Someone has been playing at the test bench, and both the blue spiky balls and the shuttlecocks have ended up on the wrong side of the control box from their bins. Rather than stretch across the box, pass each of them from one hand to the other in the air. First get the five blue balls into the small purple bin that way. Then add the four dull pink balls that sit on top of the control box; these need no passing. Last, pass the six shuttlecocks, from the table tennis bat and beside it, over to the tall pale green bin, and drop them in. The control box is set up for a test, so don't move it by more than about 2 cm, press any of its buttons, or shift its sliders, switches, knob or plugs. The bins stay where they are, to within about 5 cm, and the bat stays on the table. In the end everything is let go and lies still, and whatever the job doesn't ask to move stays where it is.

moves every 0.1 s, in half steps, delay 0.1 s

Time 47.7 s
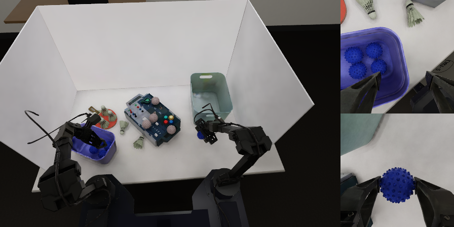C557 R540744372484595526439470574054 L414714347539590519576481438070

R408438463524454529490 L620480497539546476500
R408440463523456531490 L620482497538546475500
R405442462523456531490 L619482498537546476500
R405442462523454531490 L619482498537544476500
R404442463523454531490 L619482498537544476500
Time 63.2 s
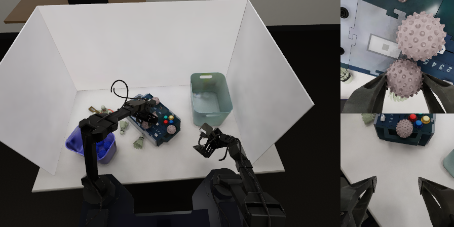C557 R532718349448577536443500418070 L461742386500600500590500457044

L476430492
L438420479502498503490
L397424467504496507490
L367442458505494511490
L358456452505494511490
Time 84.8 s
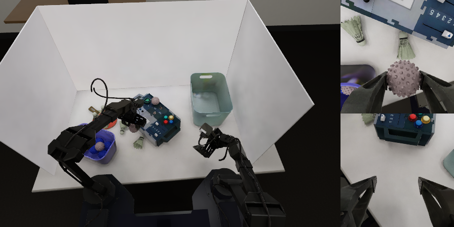C557 R532718349448577536443500418070 L441721370500600501592500461047

L341490473
L343490472497494499490
L343492472496494501490
L344492471494494499490
L344498471494494499490
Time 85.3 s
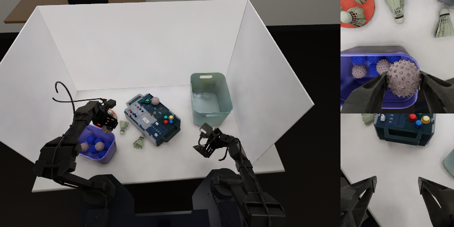C557 R532718349448577536443500418070 L406717365499600501592501462047

L344500471497492499490
L365510481499494498490
L385522485
L429530494
L461534499
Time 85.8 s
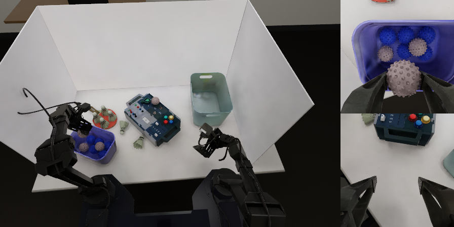C557 R532718349448577536443500418070 L379719360500600500593500464046

L486524504
L494516502
L496514498
L496512498
L496510498
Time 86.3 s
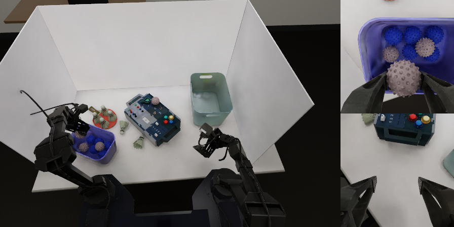C557 R532718349448577536443500418070 L377721361499600501593501464046

L497512495
L498508497
L499504498
hold
hold
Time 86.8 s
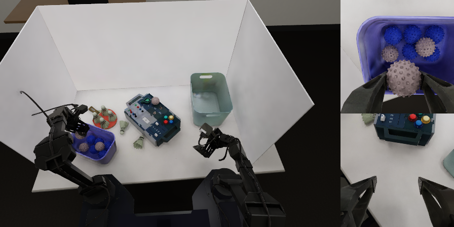C557 R532718349448577536443500418070 L377722361500600500593500464046

hold
L500510500
L500520500
L501548497
L501570497
L501592497
L501606497
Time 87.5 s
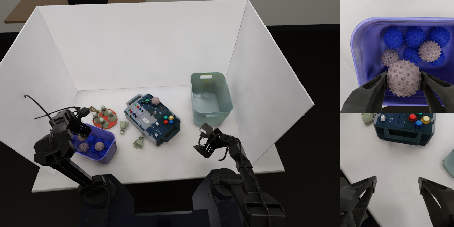C557 R532718349448577536443500418070 L377733361500600500593500464046

L501592497
L502576496
L502552496
L502538496
L504524495500500500518
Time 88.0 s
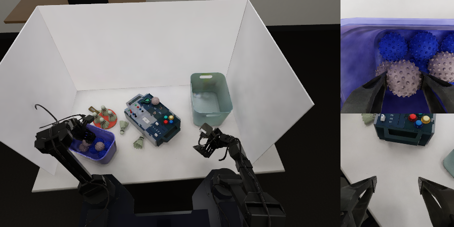C557 R532718349448577536443500418070 L376749362500600501593500465046

L504514495500500500518
L504506495497500499512
L503504493
L503490493
L503476498
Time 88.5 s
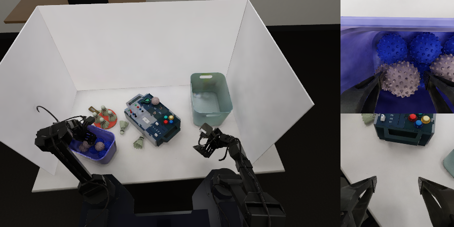C557 R532718349448577536443500418070 L377750361501600500594499465062

L502444499
L501416504
L516388521504502502500
L534374533
L569388557506518501508
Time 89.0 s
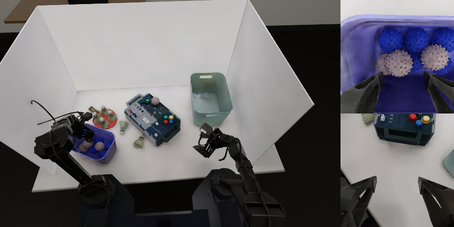C557 R532718349448577536443500418070 L379734362501600499594499465062

L595410574506532498508
L615440587509544496505
L620458591511548495500
L623476596511550495500
L625488595509550496500
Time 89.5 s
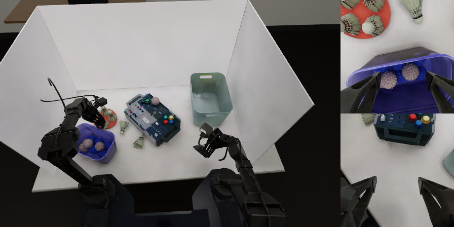C557 R532718349448577536443500418070 L401722379504600503579499438070

L627492594509550496500
L628492593509550496500
L628492593509548496500
L628490593511548495500
L628490593510550493500
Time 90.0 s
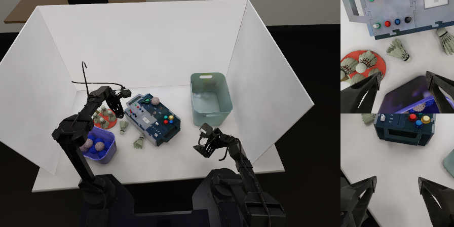C557 R532718349448577536443500418070 L428723399509599506550501414070

L631488593510550493500
L630490591510548493500
L632486590511550495500
L632492588511548495500
L631496586510546493500
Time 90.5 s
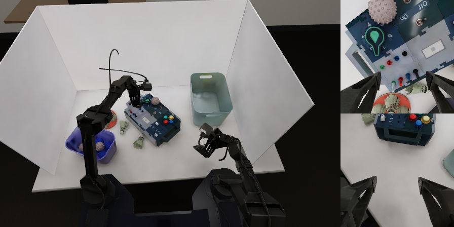C557 R532718349448577536443500418070 L454725420516599507515504401070

L611506570508534494500
L592512556508524494500
L564510535507514496500
L538506518506508498500
L524490508506504498500
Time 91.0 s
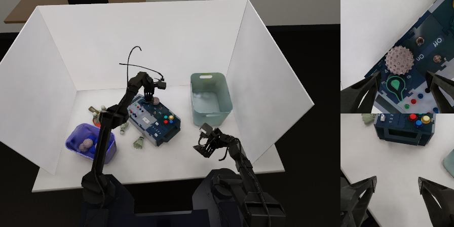C557 R532718349448577536443500418070 L470733430519598505498505400070

L518478505506502498500
L515472504505502497500
L514472503505502497500
L513472501506502498500
L513474501506502498500
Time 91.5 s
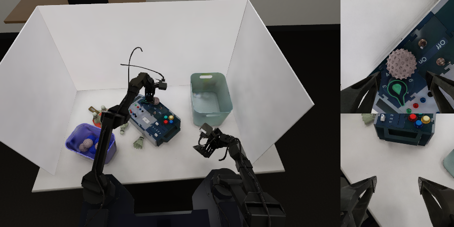C557 R532718349448577536443500418070 L471733431519598505498506400070

L511472502
L512476499
L506478501
L501484502
L500494500
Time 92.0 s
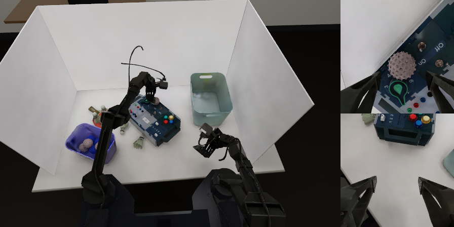C557 R532718349448577536443500418070 L472730431520598508497508400070

hold
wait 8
L501508502
L501516502
L503538505
L505556504
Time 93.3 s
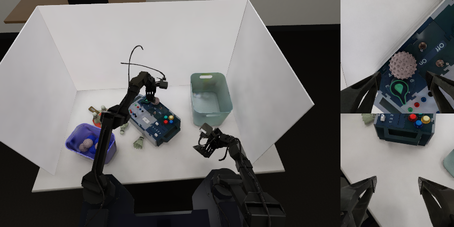C557 R532718349448577536443500418070 L473731432520598509497510401070

L504566502
L509568499
L508558497
L508552497
L505538497
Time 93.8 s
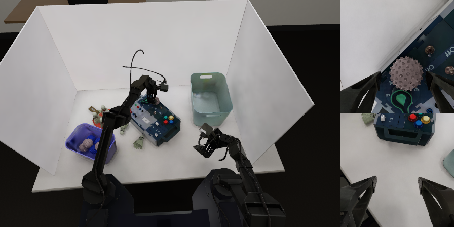C557 R532718349448577536443500418070 L473739433520598509497510401070

L504528495
L502522496
L502522496
L502524496496500501462
L502526496496500501462
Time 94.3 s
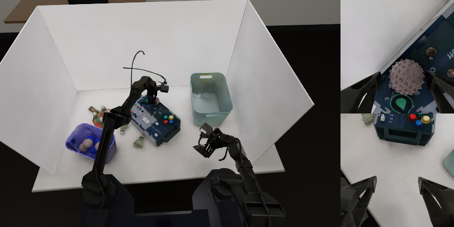C557 R532718349448577536443500418070 L474741433520598509497509400057

L503518498497500499476
L503512498499498498487
L504512499499498498487
L502512499498500501487
L502502499
L502490499
L493458490500498500490
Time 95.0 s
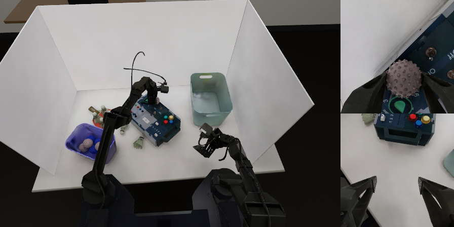C557 R532718349448577536443500418070 L474741432519598508497508400046

L483430482
L449410452500486500490
L420410426498472501490
L392428413499458503490
L378448406496452505490
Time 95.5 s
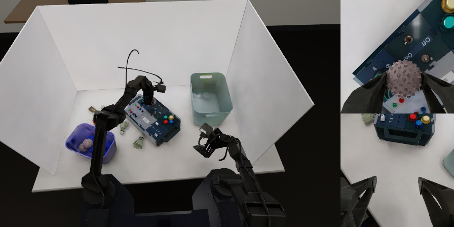C557 R532718349448577536443500418070 L464729419517598507510505401046

L378466399494450506490
L378474396493450504490
L382478394493450504490
L382480394493448504490
L381482392493448507490
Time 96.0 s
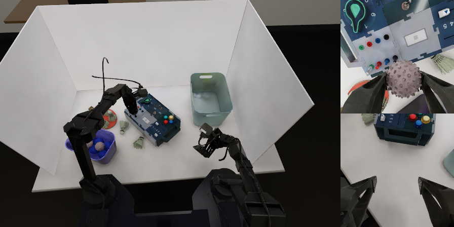C557 R532718349448577536443500418070 L439722396511599508546502411046

L381486392492450506490
L382488391492450506490
L381490389490450507490
L383492388490450507490
L384494387489448505490
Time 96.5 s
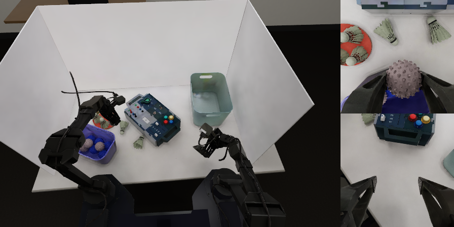C557 R532718349448577536443500418070 L414717373505600507576501435046

L386500386488448503490
L386506386486450504490
L402518399488462503490
L418528415489472502490
L450538447493486500490
